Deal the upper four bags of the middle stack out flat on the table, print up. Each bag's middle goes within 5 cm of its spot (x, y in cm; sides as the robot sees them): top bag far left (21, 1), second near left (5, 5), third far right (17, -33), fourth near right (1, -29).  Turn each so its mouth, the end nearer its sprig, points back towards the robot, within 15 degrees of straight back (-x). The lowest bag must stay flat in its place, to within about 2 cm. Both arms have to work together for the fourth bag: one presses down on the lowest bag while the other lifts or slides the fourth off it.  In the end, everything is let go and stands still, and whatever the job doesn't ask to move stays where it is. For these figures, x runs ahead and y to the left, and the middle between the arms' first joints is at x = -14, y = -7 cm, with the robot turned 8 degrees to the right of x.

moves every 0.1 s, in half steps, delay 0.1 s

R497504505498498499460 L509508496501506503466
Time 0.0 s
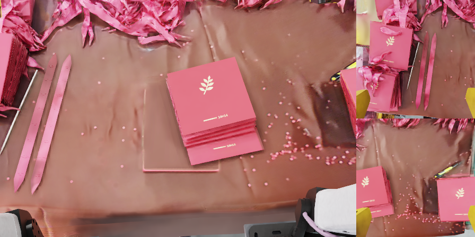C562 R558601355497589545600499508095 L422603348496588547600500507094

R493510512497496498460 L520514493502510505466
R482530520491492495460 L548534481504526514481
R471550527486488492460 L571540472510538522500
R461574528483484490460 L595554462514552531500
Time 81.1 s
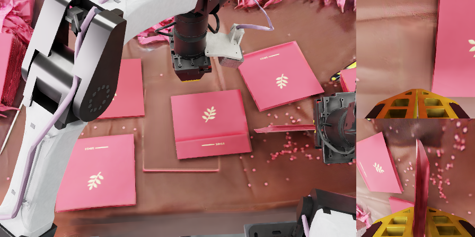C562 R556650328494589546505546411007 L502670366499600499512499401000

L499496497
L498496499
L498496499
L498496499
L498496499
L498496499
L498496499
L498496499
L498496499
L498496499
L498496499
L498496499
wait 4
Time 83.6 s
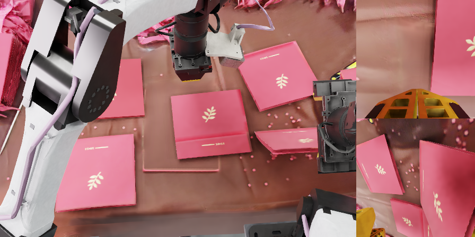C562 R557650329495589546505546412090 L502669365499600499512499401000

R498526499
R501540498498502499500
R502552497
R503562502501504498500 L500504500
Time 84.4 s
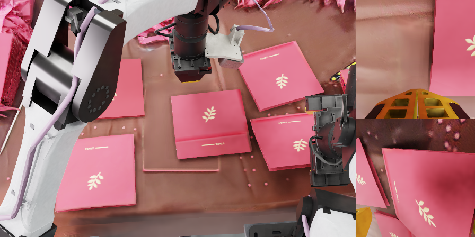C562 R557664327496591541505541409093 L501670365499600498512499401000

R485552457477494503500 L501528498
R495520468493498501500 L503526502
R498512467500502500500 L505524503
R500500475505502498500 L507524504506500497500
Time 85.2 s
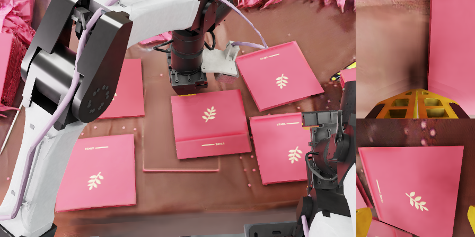C562 R556665323497591541505541409093 L500678363498600498512498401000

R508396539530498492500 L508504507
R504414530524498495500 L505504503
R502432522518498496500 L503504502
R500466509510498499500 L503502502
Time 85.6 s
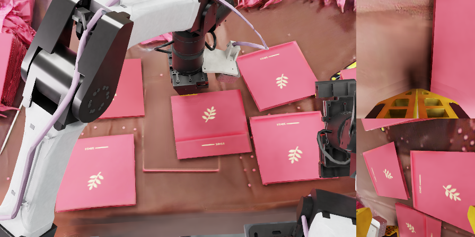C562 R559648329502583555507555417093 L501678363499600499512499401000

R496486502 L503502502
R494500499 L503502502
R494502499 L503502502
R496500500 L502502501
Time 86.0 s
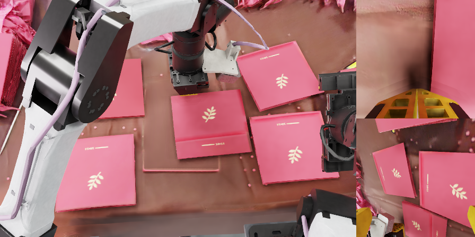C562 R559645330502582557508557418093 L501678363499600500512500401000

R496500500
R496500500
R496500500
R496502500
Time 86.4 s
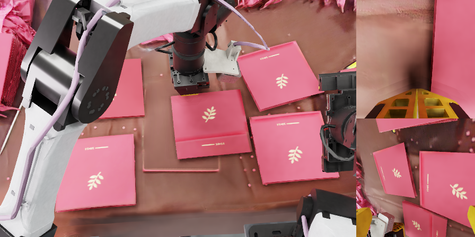C562 R559645330502582558508557419094 L501678363499600500512500401000

R496502500
R498504499
hold
hold
R498504499
R500504500
R501504498
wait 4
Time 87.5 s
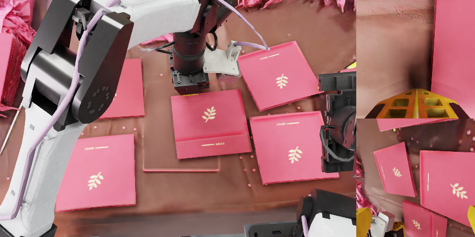C562 R558645330502581558508558419094 L501678363499600500512500401000

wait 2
L499500497
L501496494
L501498489
L501498487
L502498485
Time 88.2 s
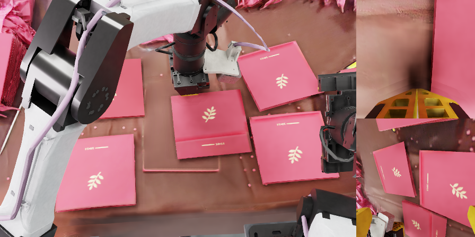C562 R558645330502582558508558419094 L501678363499600501512501401000

L501498482
L501498482
L500498484495500502500
L501498487493500501500
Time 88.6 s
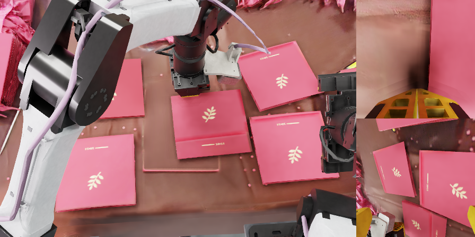C562 R558645330502582558508558419094 L501678363499600503512503401000

L501496487493500501500
L500496488493500501500
L500496488493500501500
L500496488
L500496491
L503498495
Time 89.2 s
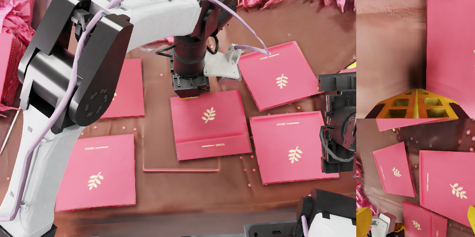C562 R558645330502582558508558419094 L501678361499600501512501401000

hold
L503500502
L502502504
L502502504
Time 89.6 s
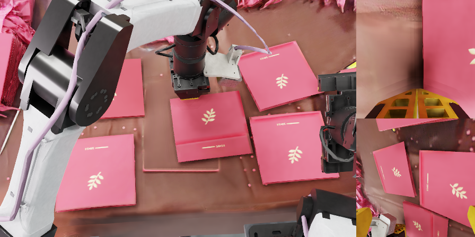C562 R558645330502582558508558419094 L501678360499600499512499401000

L502502504
L502502505
L502502504
L502502504
L502502505
L502502504
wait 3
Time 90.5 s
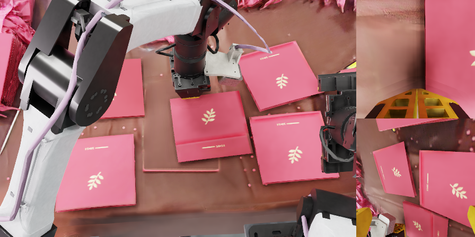C562 R558645330502582558508558419094 L502678361499600499512500401000

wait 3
L499504497
L498504495
L498504495
L496504495
L495492497
L494478499
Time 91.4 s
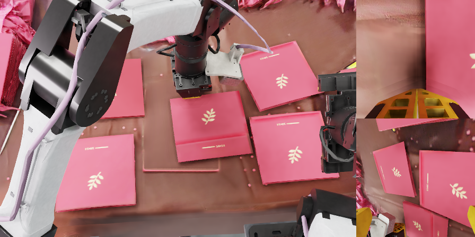C562 R558645330502582558508558419094 L502678361500600500512500401000

L489470496500466500500
L485462494503430499500
L471458470501398498500
L460448445502380497500
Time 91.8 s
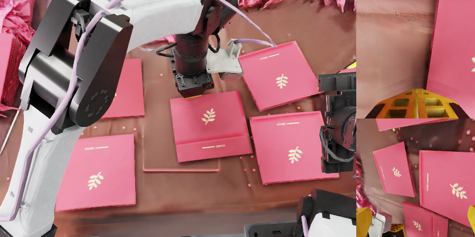C562 R558645330502582558508558419094 L502677360499600499529500404000

L455448426505370496500
L463452424507364495500
L476468424508362493500
L482484423508360493500
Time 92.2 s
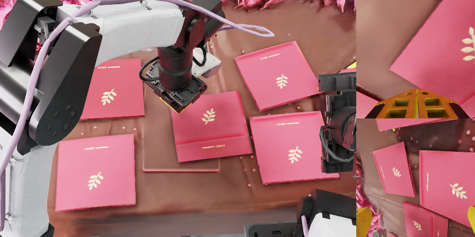C562 R558645330502582558508558419094 L495672348498600499578501438000

L483504421506372494500
L483514421505386496500
L489520446505414496500
L497520469505436498500
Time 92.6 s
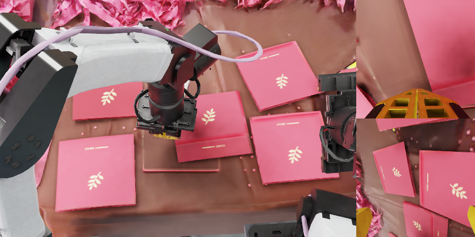C562 R558645330502582558508558419094 L492674333498600498599502490000

L502516492506460497500
L503512499505476498500
L498510499504486500500
L495508497502492501500
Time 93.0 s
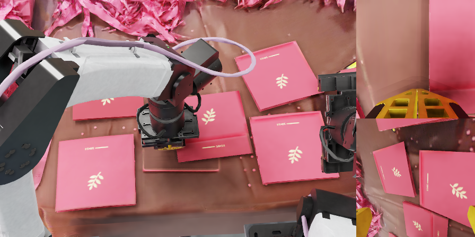C562 R558645330502582558508558419094 L493677331500600499599500511000

L491508495
L488508493
L486508492
L486508492
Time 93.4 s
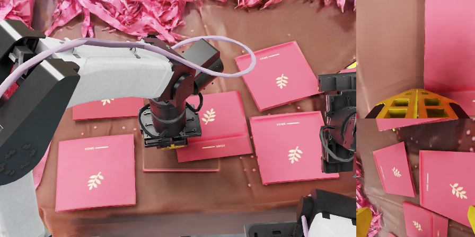C562 R558645330502582558508558419094 L494677332501600500599499513000

L488506493
L492502498
L495500502
L495498502
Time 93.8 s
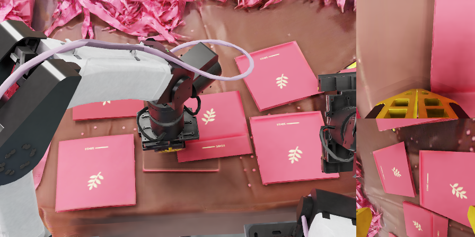C562 R558645330502582558508558419094 L492678330500600499599501513000

L496498502
L496498502
L497498501
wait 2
L498498499499502502515
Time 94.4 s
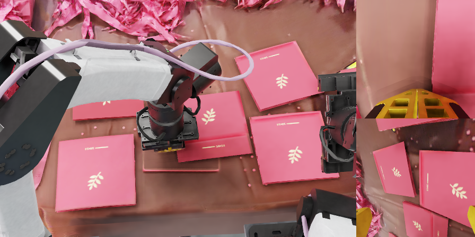C562 R558645330502582558508558419094 L492678331499600499599501513000

L498498499499502502515
L498498499500502500511
hold
hold
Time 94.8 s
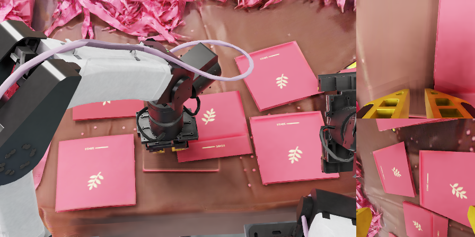C562 R558645330502582558508558419094 L492678330498600499599502513015

hold
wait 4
L502498501500500500507
L502498501500500500507
hold
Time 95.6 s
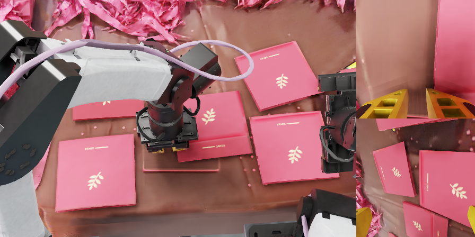C562 R558645330502582558508558419094 L492678330498600499599502513019

hold
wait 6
L497486501
L496474500
L491456500
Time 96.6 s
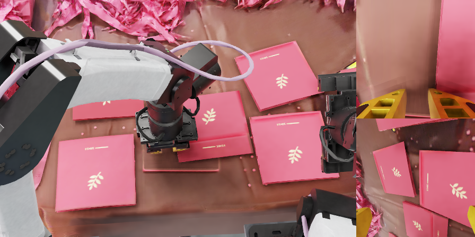C562 R558645330502582558508558419094 L491678330498600499599502513021

L488438500
L471428498
L454424492
L443434486
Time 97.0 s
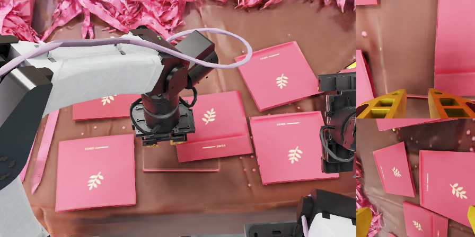C562 R558645330502582558508558419094 L490669330499600500599501513021

L441444483
L458468485
L475488488
L487502490
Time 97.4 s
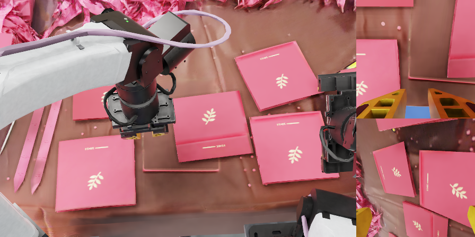C562 R558645330502582558508558419094 L483660329500600501599500513021

L493504496
L495504497
L495504497
L497504498
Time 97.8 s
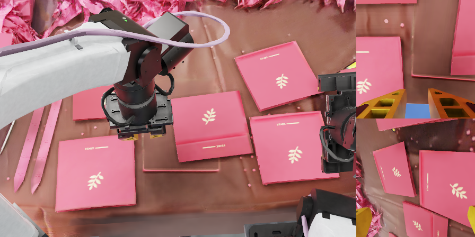C562 R558645330502582558508558419094 L482660328499600500599501512021

L497504498
L497504498
L497504498
L497504498
L499504497
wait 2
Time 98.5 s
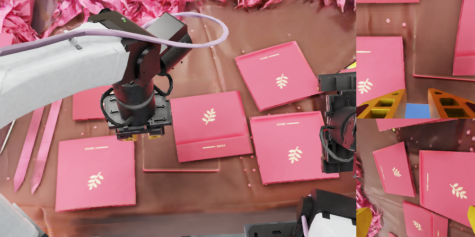C562 R558645330502582558508558419094 L481660328499600499599502512021

hold
L485484498500504500540
L468468496501508503540
L432440494502514505540
L404420491502520505534
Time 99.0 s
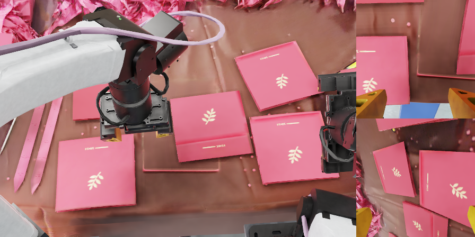C562 R558645330502582558508558419094 L479659328498600499599502511065

L383410491502526508525
L374412491501532510508
L374416491500536512500
L371420491499540513500
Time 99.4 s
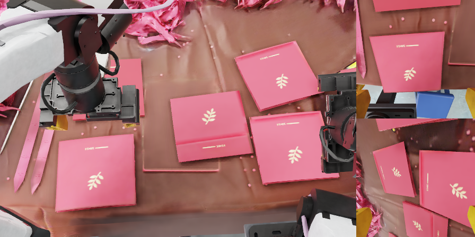C562 R558645330502582558508558419094 L461647328496600500600504505094

L392432492499538511500
L413444492499534511500
L453464494499528506500
L479476497500520504500
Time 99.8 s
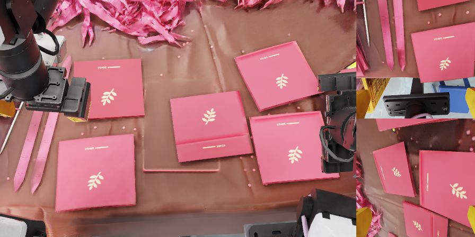C562 R558645330502582558508558419094 L444638327492600500599508493094

L495484502502514501500
L497484505504508500500
L498484508506504501500
L500484509506502501500
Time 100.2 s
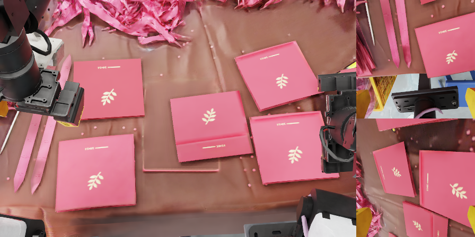C562 R558645330502582558508558419094 L442637326491600498599509486094

L500486509506502501500
L500492504
hold
hold
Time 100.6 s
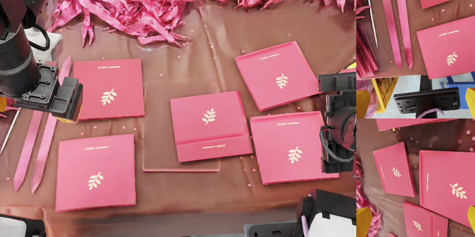C562 R558645330502582558508558419094 L442636327491600500598509485094

hold
hold
hold
hold
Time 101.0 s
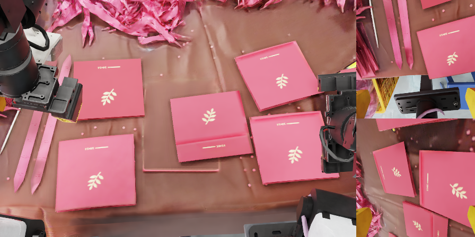C562 R558645330502582558508558419094 L442635327490600501598510485094

hold
hold
hold
hold
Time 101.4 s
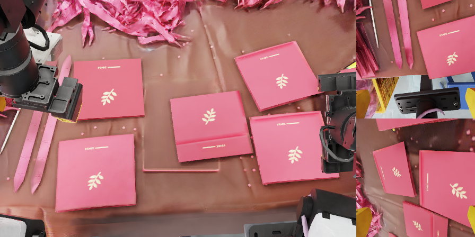C562 R558645330502582558508558419094 L442635327490600501598510485094

hold
hold
hold
hold
